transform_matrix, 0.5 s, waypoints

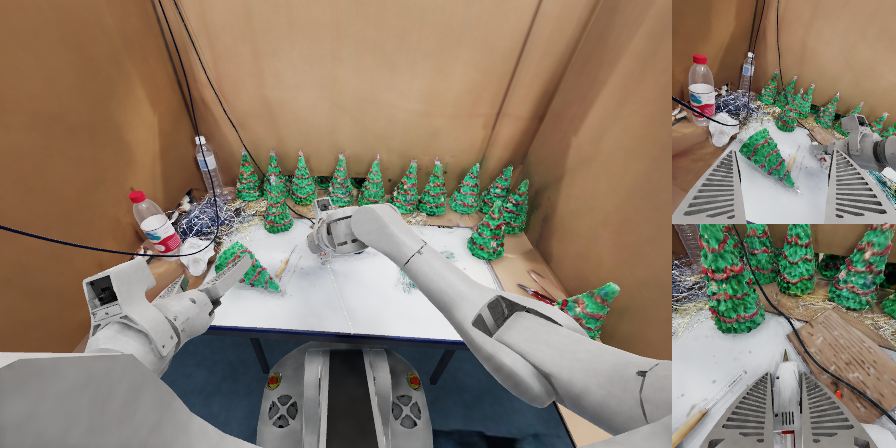R 387 87 21, 66 24 -71, 34 -94 0, 37. L 105 253 208, 92 -2 -39, 12 -94 31, 119. Base. Camera -229 28 595, 77 0 -63, 0 -100 0
right matrix: 0.667 0.341 0.663 0.387 0.243 -0.940 0.240 0.087 0.705 0.001 -0.709 0.021; gripper: 0.037
left matrix: 0.374 0.116 0.920 0.105 0.334 -0.942 -0.018 0.253 0.865 0.314 -0.391 0.208; gripper: 0.119
base: 0.000 0.000 0.000

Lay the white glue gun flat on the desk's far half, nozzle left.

right matrix: 0.667 0.338 0.664 0.386 0.248 -0.941 0.229 0.087 0.702 0.012 -0.712 0.029; gripper: 0.000
base: 0.000 0.000 -0.001
